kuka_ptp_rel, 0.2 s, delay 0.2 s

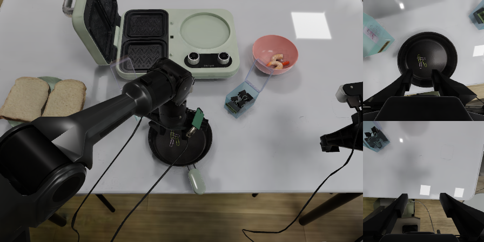R joints -12 73 -51 0 58 -16, 251 -337 141, 22 -6 -97, 8 -99 8, 70. L joints -42 118 -91 -1 67 -26, 315 28 62, 0 1 -100, -22 -97 -1, 39. Camera 17 10 680, 47 0 -88, -1 -100 0

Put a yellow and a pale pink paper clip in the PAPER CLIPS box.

R: GRIP(70.3)
L: PTP_REL {A1 -0.23, A2 0.68, A3 1.67, A4 -0.26, A5 -1.91, A6 -4.98}
L: GRIP(31.8)
